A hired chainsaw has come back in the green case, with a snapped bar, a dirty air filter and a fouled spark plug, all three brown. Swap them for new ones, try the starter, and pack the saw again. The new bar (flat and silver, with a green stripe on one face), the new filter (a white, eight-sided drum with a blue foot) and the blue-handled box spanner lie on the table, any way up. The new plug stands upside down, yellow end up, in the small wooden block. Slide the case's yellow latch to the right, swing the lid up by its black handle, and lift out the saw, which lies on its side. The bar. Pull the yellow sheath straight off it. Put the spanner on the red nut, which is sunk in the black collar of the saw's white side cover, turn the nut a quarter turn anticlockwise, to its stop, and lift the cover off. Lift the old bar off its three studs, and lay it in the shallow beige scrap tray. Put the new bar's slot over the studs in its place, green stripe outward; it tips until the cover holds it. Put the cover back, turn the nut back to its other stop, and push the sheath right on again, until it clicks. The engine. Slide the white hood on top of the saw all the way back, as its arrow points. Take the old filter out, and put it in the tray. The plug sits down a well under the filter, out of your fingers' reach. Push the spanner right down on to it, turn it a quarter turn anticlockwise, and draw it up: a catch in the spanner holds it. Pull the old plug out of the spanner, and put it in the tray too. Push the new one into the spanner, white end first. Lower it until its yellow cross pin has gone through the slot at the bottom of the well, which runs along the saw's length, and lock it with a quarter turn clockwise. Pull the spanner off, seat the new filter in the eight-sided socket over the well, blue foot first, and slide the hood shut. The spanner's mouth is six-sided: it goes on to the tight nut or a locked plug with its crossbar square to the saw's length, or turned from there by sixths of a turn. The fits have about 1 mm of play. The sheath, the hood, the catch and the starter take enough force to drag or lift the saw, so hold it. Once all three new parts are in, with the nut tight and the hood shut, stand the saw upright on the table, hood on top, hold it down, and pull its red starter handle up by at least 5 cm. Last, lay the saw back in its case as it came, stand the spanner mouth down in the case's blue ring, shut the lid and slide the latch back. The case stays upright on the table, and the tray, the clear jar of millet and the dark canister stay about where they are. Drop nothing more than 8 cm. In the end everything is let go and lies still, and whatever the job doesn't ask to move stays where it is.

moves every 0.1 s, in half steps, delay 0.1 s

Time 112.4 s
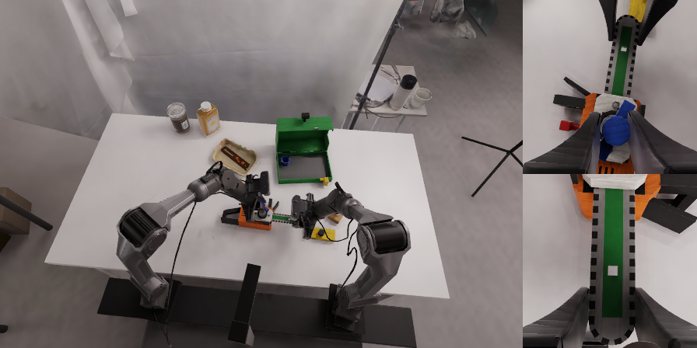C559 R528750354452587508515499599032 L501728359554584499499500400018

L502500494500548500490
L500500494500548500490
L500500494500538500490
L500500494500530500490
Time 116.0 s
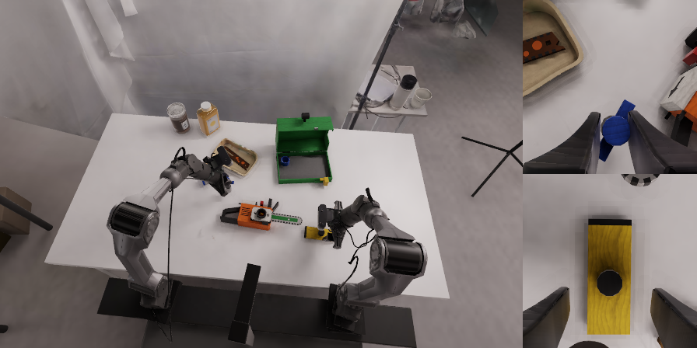C559 R555750345468595506516499599062 L468735388546585526547501412019

R508502496 L502508504500494494490
R506500494 L504510504500496496490
R506500494 L504510502
R506502496 L504510502500496496490
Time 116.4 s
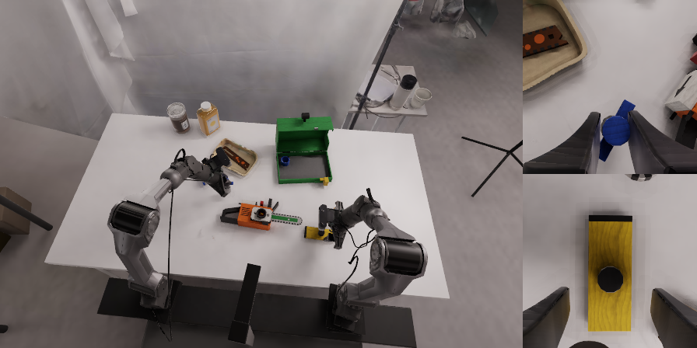C559 R556750345469595506516499599062 L467738388545585527550501413019

R504502496 L506506502500496494490
R502500496 L506500502500496494490
L506494502
L506492502
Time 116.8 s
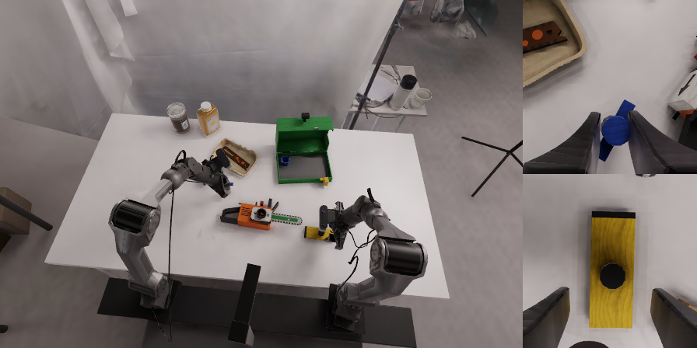C559 R556750344469595505514500599062 L467739388545585527550500414019

L506492502
L508494502
L506494502
L504496500
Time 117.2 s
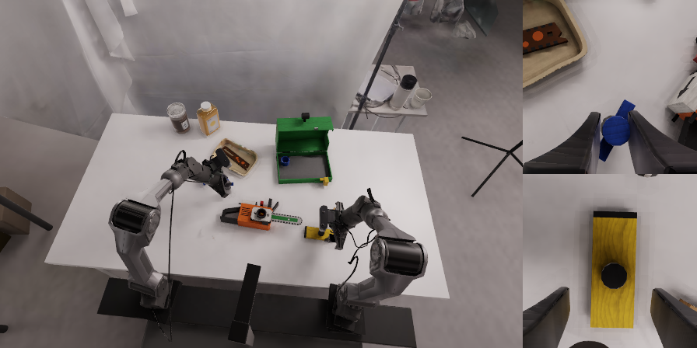C559 R556750344469595505514500599062 L467739389546584527551500414019

L502496500
hold
hold
R492516502 L502508500
R486532505 L500520500
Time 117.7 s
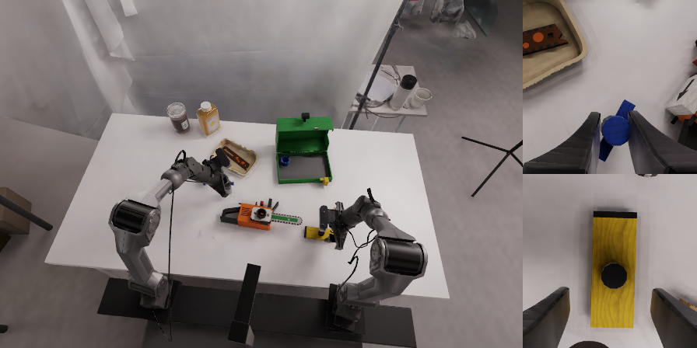C559 R556750344469595505514500599062 L467739389547584527552499414019

R482546505 L500526500502502500490
R476552505 L500530498
R478548505 L500522500
R480544505 L500512500
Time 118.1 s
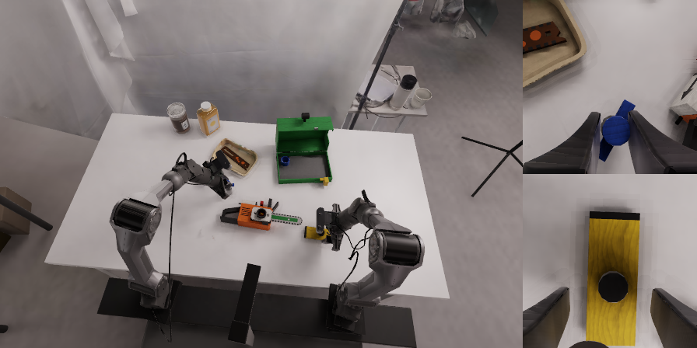C559 R554757345469595505514500599062 L468742389547584528551500414019

R486530505 L500506500
R490518501 L500506498
R494510498 L500506498
R494508498 L500506498
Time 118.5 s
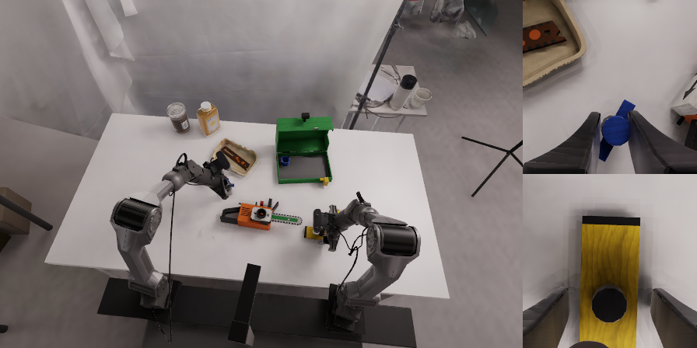C559 R553760346469595505514499599062 L468742389547583528551500414019

R494508498 L500506498500500500527
R494508498 L500504500500500500527
R496506498 L500502500500500500521
R498504498
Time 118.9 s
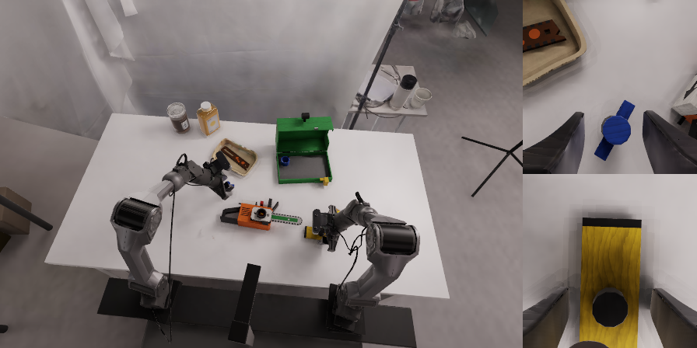C559 R553760346469595505514499599062 L468743389547583528551500414043

hold
hold
hold
R500500500500498500460
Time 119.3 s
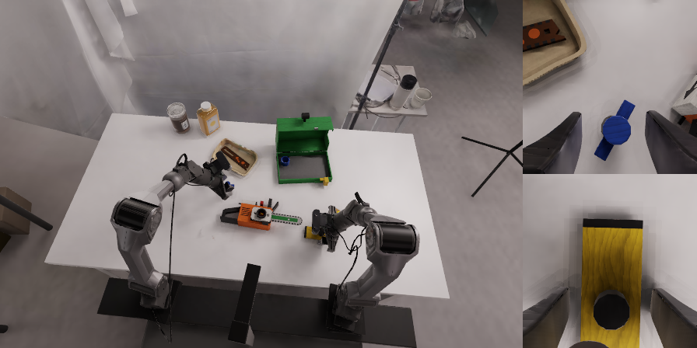C559 R552761346469595505514500599062 L467743389547583528551500414045

R500500500500500500460
R500500500500500500460
R500500500500500500460
R500500500500500500460
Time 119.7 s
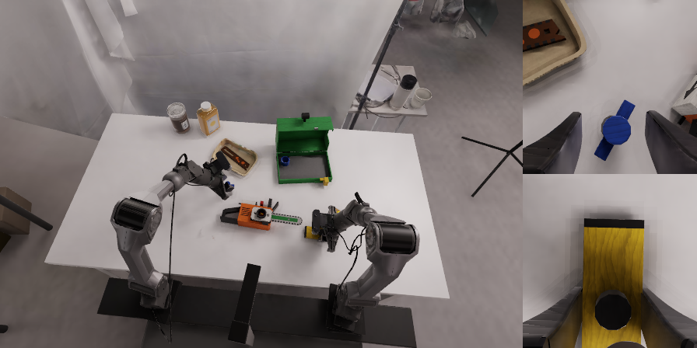C559 R552761346469595505514500599041 L467743389547583528551500414045

R500500500500500500460
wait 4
L487476491
L473450483
L471448484
